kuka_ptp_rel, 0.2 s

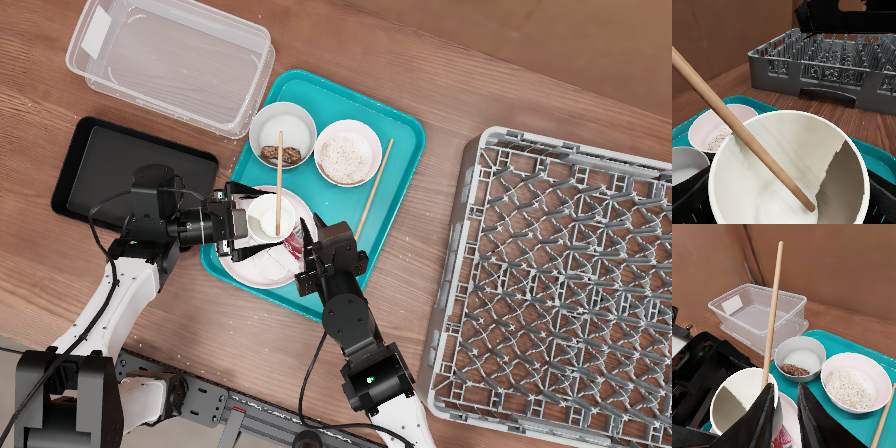R joints 47 94 55 18 4 12, 349 107 222, 69 65 -32, 63 -76 -18, 18. L joints 14 94 39 2 71 51, 338 172 144, 43 -87 -25, -90 -45 1, 75. Camera 318 55 1034, 5 2 -100, 34 -94 0

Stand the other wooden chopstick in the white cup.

R: PTP_REL {A1 -1.83, A2 1.87, A3 7.78, A4 -19.13, A5 1.29, A6 3.76}
R: GRIP(19.3)
L: PTP_REL {A1 -0.03, A2 -0.09, A3 0.13, A4 -0.42, A5 -0.22, A6 0.35}
L: GRIP(69.7)
